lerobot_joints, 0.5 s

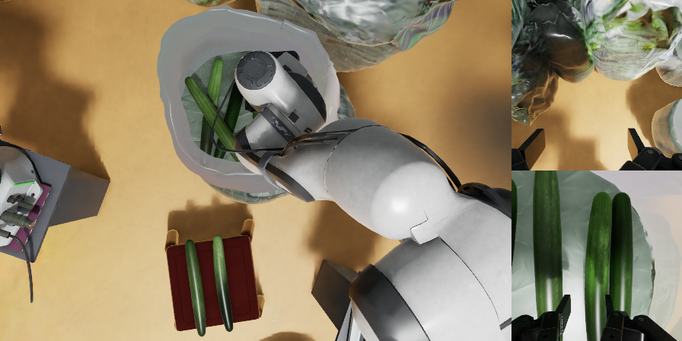R joints 56 40 -5 -113 -14 146 42, 382 -57 455, 8 -21 -97, 34 -91 23, 41. L joints 6 -62 5 -162 2 127 7, 350 536 888, 46 2 -89, 2 -100 -2, 88. Camera 169 -14 1431, 5 -4 -100, 35 -94 6
{"right_j1.pos": 55.6, "right_j2.pos": 40.4, "right_j3.pos": -5.1, "right_j4.pos": -113.3, "right_j5.pos": -13.8, "right_j6.pos": 145.8, "right_j7.pos": 42.3, "right_grip.pos": 46, "left_j1.pos": 5.8, "left_j2.pos": -62.4, "left_j3.pos": 5.0, "left_j4.pos": -161.9, "left_j5.pos": 2.1, "left_j6.pos": 126.7, "left_j7.pos": 7.1, "left_grip.pos": 100}

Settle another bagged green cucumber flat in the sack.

{"right_j1.pos": 50.9, "right_j2.pos": 40.6, "right_j3.pos": 1.9, "right_j4.pos": -105.8, "right_j5.pos": -5.9, "right_j6.pos": 138.3, "right_j7.pos": 37.3, "right_grip.pos": 58, "left_j1.pos": 5.8, "left_j2.pos": -62.4, "left_j3.pos": 5.0, "left_j4.pos": -161.9, "left_j5.pos": 2.1, "left_j6.pos": 126.7, "left_j7.pos": 7.1, "left_grip.pos": 100}
